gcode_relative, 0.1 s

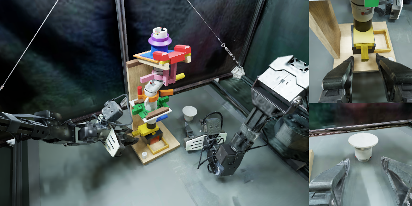R 209 -185 30, 98 -17 -8, -17 -98 0, 53. L 215 59 72, 7 -86 -51, -100 -10 2, 38. Camera -225 189 633, 67 -32 -67, -42 -91 1

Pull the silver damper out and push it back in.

T1 G91 G1 X0.0 Y0.0 Z0.0 A0.0 B0.0 C0.0 S53.8
T2 G91 G1 X-0.1 Y0.3 Z-0.5 A0.1 B0.1 C0.0 S37.8
